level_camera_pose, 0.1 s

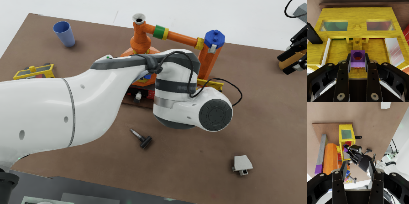R 351 410 327, -53 84 -9, -12 -18 -98, 48. L 174 635 370, 13 78 61, -98 -1 21, 30. Camera 763, 1 89 46, 100 -1 0
R588603332447584491488482402048 L543659343513578561402499521030

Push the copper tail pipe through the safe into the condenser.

R588603332447585491488482402048 L544659343512578561402499521000
